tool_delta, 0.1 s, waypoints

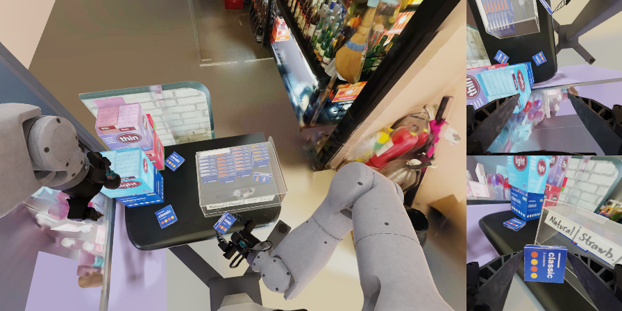R -31 777 166, -63 40 67, 64 -23 74, 68. L -311 514 170, -8 100 3, 2 3 -100, 82. Camera 868, 0 88 48, 100 0 0

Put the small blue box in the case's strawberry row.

R478545475474527525498 L500501500500500500501
